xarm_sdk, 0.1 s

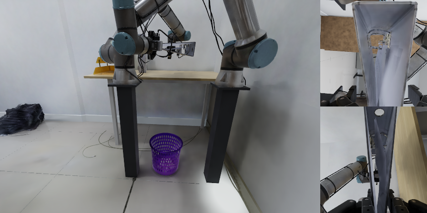R 14 116 207, 95 -31 5, 7 6 -100, 27. L 295 44 210, -100 5 -3, -3 -8 100, 87. Camera -804 40 149, 94 6 -35, 7 -100 1
right.set_servo_cartesian([13.5, 115.8, 207.1, -87.3, 4.3, -108.0])
right.set_gripper_position(264)
left.set_servo_cartesian([295.1, 44.5, 210.2, 91.7, 4.9, -92.9])
left.set_gripper_position(844)

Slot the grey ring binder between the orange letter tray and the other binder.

right.set_servo_cartesian([13.4, 115.9, 207.2, -87.2, 4.3, -108.0])
right.set_gripper_position(0)
left.set_servo_cartesian([295.9, 44.4, 210.1, 91.3, 4.8, -92.9])
left.set_gripper_position(462)
